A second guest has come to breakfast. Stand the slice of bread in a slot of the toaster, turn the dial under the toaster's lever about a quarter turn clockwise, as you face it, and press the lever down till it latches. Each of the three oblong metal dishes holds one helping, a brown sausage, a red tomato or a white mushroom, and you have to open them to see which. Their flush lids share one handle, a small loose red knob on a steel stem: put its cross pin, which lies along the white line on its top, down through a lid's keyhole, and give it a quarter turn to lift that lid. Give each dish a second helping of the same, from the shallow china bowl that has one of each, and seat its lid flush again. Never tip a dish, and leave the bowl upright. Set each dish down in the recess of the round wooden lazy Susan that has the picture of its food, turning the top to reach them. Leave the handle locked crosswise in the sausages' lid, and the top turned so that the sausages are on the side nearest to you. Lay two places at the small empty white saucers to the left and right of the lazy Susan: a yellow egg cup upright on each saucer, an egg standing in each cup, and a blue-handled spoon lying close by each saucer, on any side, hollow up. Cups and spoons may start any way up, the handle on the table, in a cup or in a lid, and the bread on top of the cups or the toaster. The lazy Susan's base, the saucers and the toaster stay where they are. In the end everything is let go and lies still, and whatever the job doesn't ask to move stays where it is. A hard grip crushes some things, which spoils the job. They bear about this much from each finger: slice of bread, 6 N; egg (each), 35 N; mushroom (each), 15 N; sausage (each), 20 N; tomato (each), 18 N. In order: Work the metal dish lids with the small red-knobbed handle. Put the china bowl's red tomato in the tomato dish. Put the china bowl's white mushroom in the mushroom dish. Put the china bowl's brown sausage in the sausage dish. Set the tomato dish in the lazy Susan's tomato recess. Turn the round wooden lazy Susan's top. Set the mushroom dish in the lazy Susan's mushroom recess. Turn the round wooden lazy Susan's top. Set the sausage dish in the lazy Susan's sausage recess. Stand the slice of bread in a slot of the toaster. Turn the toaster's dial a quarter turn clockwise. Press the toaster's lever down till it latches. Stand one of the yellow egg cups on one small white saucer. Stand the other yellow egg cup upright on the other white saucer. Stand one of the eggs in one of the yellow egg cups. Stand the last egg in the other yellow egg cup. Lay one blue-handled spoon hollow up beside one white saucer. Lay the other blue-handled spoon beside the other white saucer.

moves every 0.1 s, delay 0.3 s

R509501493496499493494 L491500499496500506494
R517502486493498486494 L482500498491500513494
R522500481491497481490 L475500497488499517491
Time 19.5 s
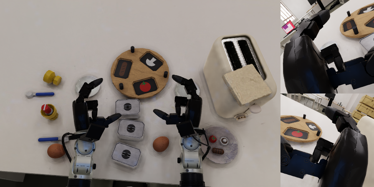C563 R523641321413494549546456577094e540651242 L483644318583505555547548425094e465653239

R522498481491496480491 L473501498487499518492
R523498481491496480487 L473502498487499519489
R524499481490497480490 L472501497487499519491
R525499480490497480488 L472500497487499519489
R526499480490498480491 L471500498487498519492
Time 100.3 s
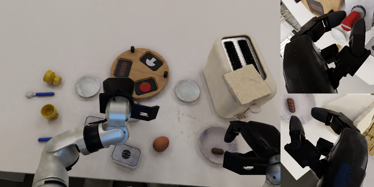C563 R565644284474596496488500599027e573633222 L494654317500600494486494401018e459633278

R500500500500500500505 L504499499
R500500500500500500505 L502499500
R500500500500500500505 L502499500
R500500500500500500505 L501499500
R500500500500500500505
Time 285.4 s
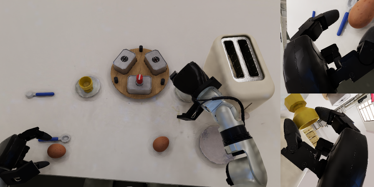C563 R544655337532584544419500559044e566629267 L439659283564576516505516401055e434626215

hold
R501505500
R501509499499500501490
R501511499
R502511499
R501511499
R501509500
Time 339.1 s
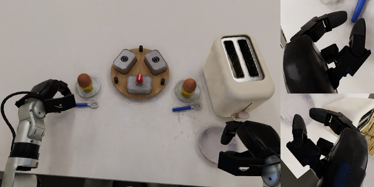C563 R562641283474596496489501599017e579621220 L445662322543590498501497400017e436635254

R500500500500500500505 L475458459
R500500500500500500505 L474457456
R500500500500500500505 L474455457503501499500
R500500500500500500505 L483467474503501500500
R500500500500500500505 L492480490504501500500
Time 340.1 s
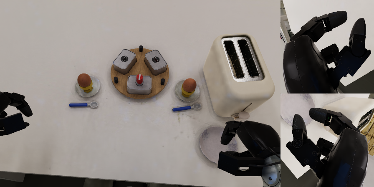C563 R562641283474596496489501599017e579621220 L429640300544590498500498400017e427626236

R500500500500500500505 L498499499
R500500500500500500505
R500500500500500500505
R500500500500500500505
R500500500500500500505
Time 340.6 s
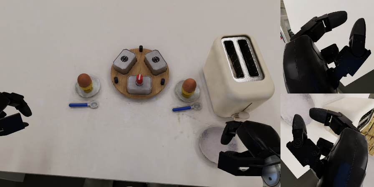C563 R562641283474596496489501599017e579621220 L428640299544590499501498400017e427625236

R500500500500500500505
R500500500500500500505
R500500500500500500505
R500500500500500500505
R500500500500500500505
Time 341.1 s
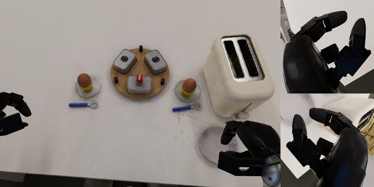C563 R562641283474596496489501599017e579621220 L428640299544590499501498400017e427625235

R500500500500500500505
R500500500500500500505
R500500500500500500505
R500500500500500500505
R500500500500500500505
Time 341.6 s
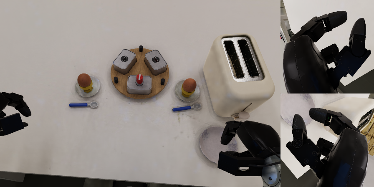C563 R562641283474596496489501599017e579621220 L428640299544590499501498400017e427625235

R500500500500500500505
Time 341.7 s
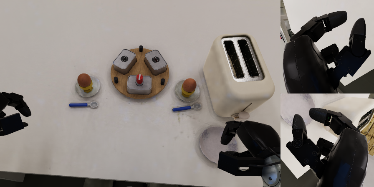C563 R562641283474596496489501599017e579621220 L428640299544590499501498400017e427625235

done
